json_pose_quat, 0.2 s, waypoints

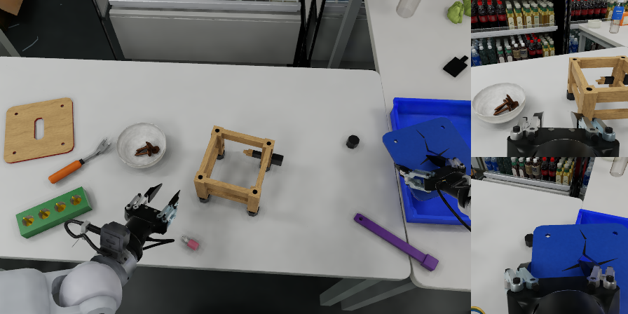R 584 -360 110, 69 27 -68, 36 -93 0, 77. L 475 184 107, 83 -24 -50, -28 -96 -1, 43. Camera 167 14 896, 45 3 -89, 7 -100 0
{"right": {"position": [0.584, -0.360, 0.110], "rotation": [0.076, -0.900, -0.169, -0.395], "gripper": 0.077}, "left": {"position": [0.475, 0.184, 0.107], "rotation": [0.069, 0.858, -0.125, 0.494], "gripper": 0.043}}

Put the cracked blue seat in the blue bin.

{"right": {"position": [0.592, -0.397, 0.106], "rotation": [0.061, -0.906, -0.124, -0.399], "gripper": 0.036}, "left": {"position": [0.470, 0.167, 0.107], "rotation": [0.069, 0.858, -0.121, 0.495], "gripper": 0.045}}
